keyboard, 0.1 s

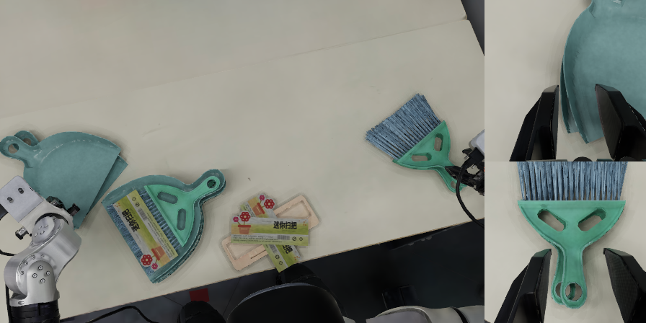R 385 873 246, -42 77 49, 76 0 65, 43. L -339 863 159, -43 77 46, 72 -1 69, 29. Camera 937, 0 96 27, 100 0 0

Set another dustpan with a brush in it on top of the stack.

L> a1 s2 i1 q3 j1 x1
